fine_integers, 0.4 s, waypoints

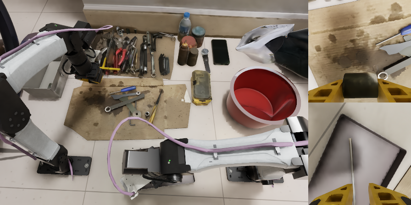R -13 33 96, 1 29 -96, 77 61 20, 17. L 316 271 133, 7 0 -100, -12 -99 -1, 33. Camera -83 -6 722, 46 4 -89, 4 -100 -2
-1302,3321,9611,-12744,-27137,-4137,1740,31589,27127,13309,-31301,1957,-1080,3271

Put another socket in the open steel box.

12086,7212,11322,-13692,-25110,-4362,3466,36322,42238,14113,-31417,873,-988,0
